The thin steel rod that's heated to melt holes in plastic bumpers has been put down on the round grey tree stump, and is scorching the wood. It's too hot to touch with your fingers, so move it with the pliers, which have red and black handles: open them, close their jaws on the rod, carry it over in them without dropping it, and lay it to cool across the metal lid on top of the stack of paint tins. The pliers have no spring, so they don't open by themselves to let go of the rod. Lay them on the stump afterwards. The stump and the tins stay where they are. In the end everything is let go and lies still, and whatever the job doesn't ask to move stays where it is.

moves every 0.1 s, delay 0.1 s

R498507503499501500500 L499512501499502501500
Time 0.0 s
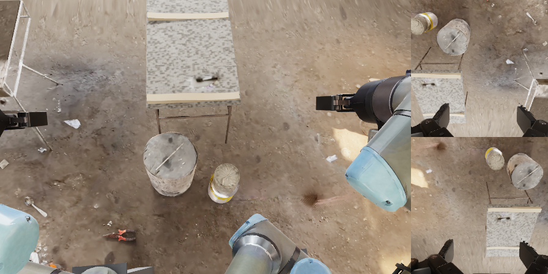C567 R578640329498588548400500495087 L408643317495589546400499492088

R496513507 L499524502499504501500
R493523511497502500500 L498547504497507502500
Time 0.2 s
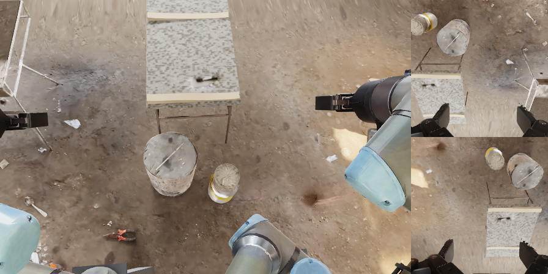C567 R578641330498588547400500495087 L407646318495589546400498494088

R492526513496503501500 L497560505496509503500
R489534516495504501495 L496573506495511504494
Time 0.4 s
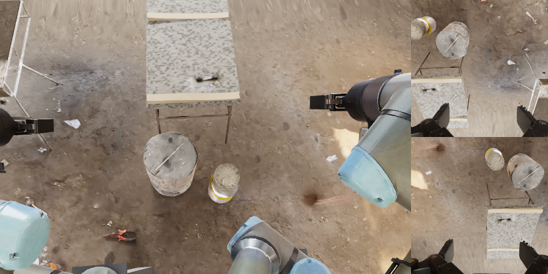C567 R576645332498589546400500497087 L407654318496590544400497498088

R489537518495504501495 L496575506496512504494
R487542520494504501493 L497578506495513504491
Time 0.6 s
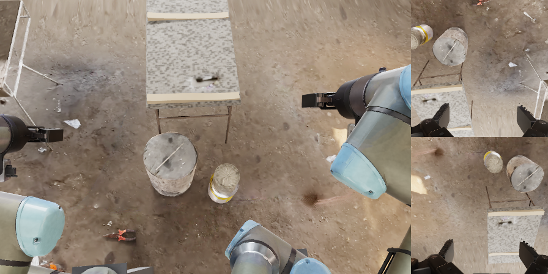C567 R574651335499590543400499499085 L406668320497591542400494506085

R487543521494505501500 L497578506495513505500
R486545521494505501495 L496578506495512505495
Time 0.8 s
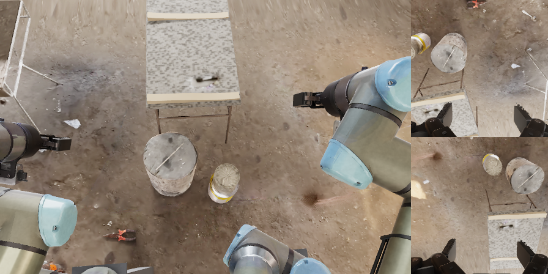C567 R572658339499592540400499502081 L406682321498592539401492514080

R486545521494505500500 L496577506496512504500
R486545521494505501495 L496577506495512504495
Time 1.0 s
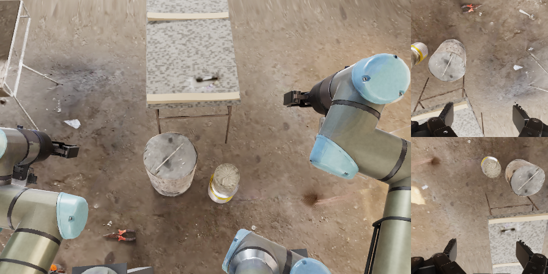C567 R569667343500593536400498505079 L405697322498593537403489522078

R486545521494505501500 L496578505495512504500
R486545521494505501495 L496578503495512504495
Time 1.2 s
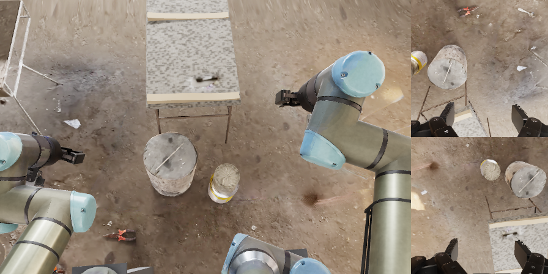C567 R567675347501594533400498509076 L405711323499594534405488530075

R486545521493504500500 L496578502495512504500
R486545521494504501494 L497578501495513504495
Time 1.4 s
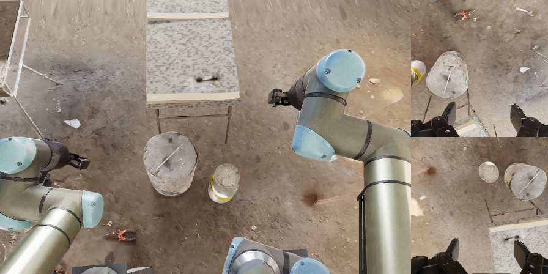C567 R564683351501596529401498512074 L404725324499595531408486538073

R486544521494505501500 L497578500495512505500
R486544522494505501495 L496578497495512504494
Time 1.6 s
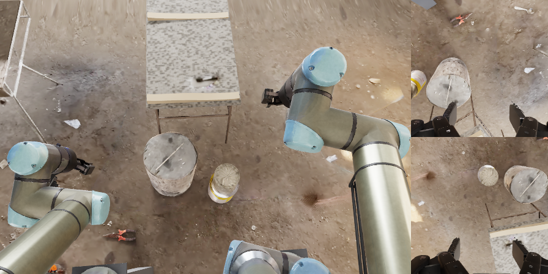C567 R562691354502597525401498514071 L403739324499596528412485546070

R486544521494505500500 L496578496495512505500
R486544522494505501495 L497579494495513504494
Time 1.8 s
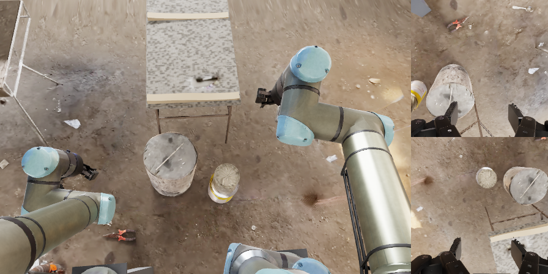C567 R559699358502598521402498518068 L403754324498597526416484552067

R486543522494505501500 L497579493495513504500
R486544522494505501495 L498578492495512504495
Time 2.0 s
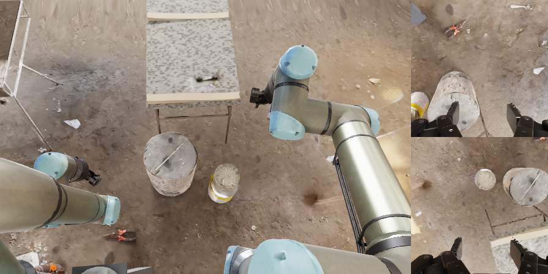C567 R556707362502598517402498521066 L402768322497597523422484560064

R486544522494504500500 L497577491495512504500
R486544522494505500495 L497577489495512505495
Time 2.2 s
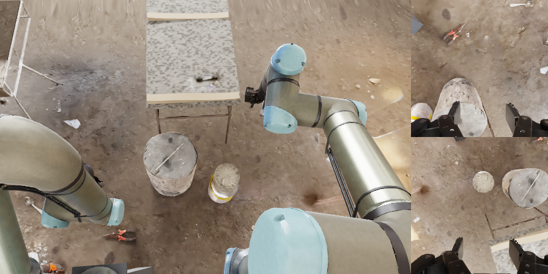C567 R554715366502599513403499524063 L402783321496598520427484566062

R486544522494505501500 L497577488495512504500
R486544521494505501495 L498577486496512504495
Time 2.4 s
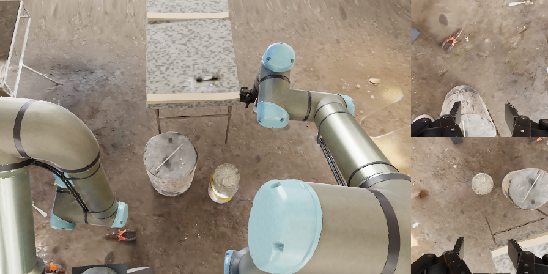C567 R551724370502600509404500527061 L401797319495598517433484572059

R486544521494504501500 L498577485496512504500
R486544522494504501495 L498577484496512504495
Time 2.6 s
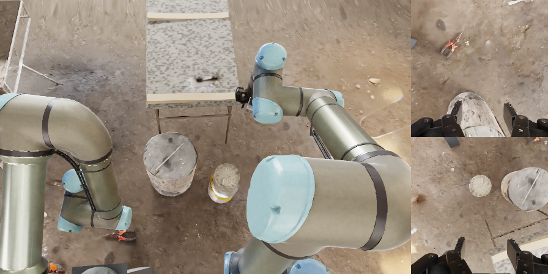C567 R548732374502600505405500530058 L401811316494599515439485577057

R486544522494505501500 L498577483495512504500
R486544522494505501495 L498576482495512504495
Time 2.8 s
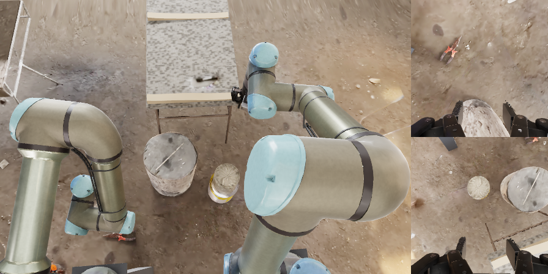C567 R546740378501600502405501532056 L400825313492599513445485582054

R485545521494505500500 L499576481495512505500
R486545521494505500495 L498575481496512505495
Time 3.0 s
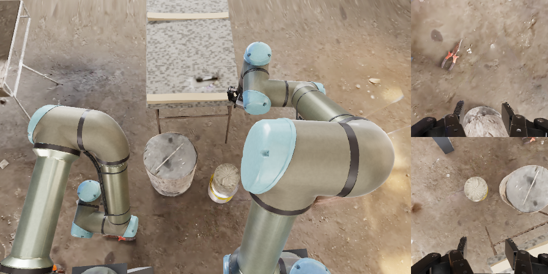C567 R543748382501600498406501535053 L400839310491599510452487587052

R485545521494505501500 L499576481496512504500
R486544521494505501495 L498576481495512504495
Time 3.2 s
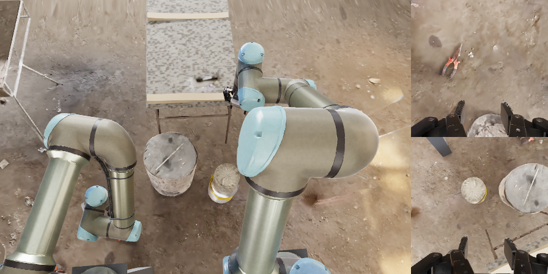C567 R541756386501600494408503538051 L400853307488599508459488590049

R485545520494504501500 L498576481495512504500
R486545520494504501495 L498575480495512504495
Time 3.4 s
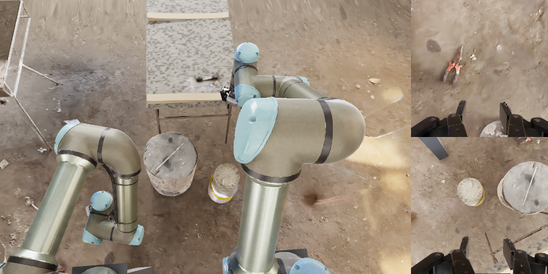C567 R538764390499600490409503541048 L399867303486599506466490594047

R486545520494505501500 L498575480496512504500
R486545521494505501495 L499576480495511504495
